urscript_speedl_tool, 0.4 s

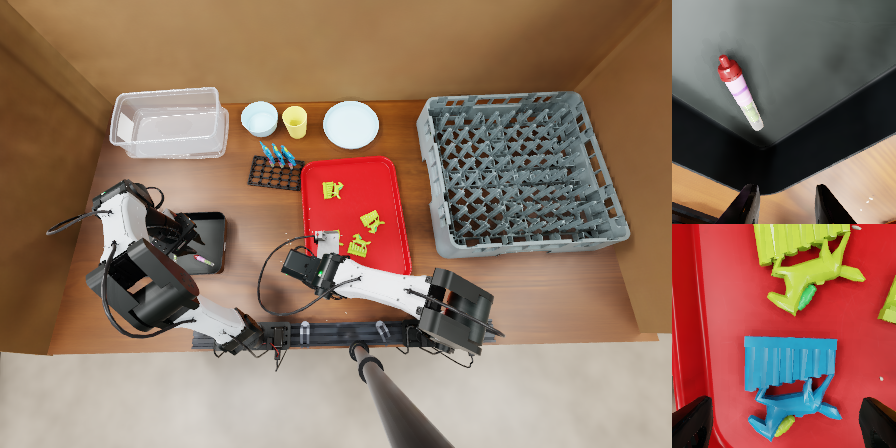R -19 838 152, 0 94 34, 100 -1 3, 67. L -372 799 196, 25 96 -12, 63 -7 77, 27. Camera 895, 0 95 31, 100 0 0

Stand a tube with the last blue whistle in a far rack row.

speedl(in_tool([0.000, 0.000, 0.000, 0.00, 0.00, 0.00]), a=5) # right
rq_move(69) # right
speedl(in_tool([0.011, -0.021, 0.046, 0.03, -0.04, -0.03]), a=5) # left
rq_move(177) # left
